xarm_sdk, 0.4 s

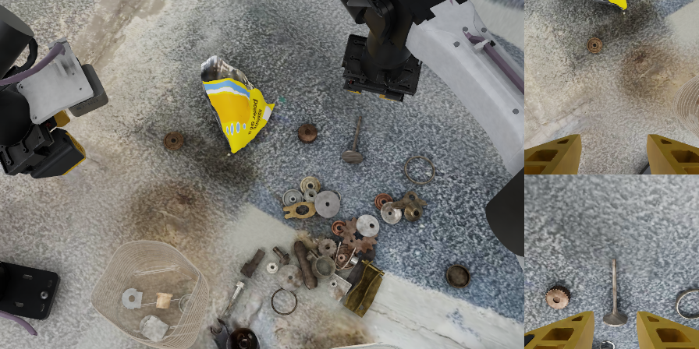R 375 -99 116, 13 -2 -99, -6 -100 1, 26. L 173 263 235, 26 -31 -91, -77 -64 0, 42. Camera -50 -17 842, 34 7 -94, 19 -98 0
right.set_servo_cartesian([374.8, -99.4, 116.3, 179.5, -7.3, -3.6])
right.set_gripper_position(234)
left.set_servo_cartesian([172.6, 263.2, 234.8, -179.9, -23.9, -50.2])
left.set_gripper_position(378)

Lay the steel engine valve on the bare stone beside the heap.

finish()
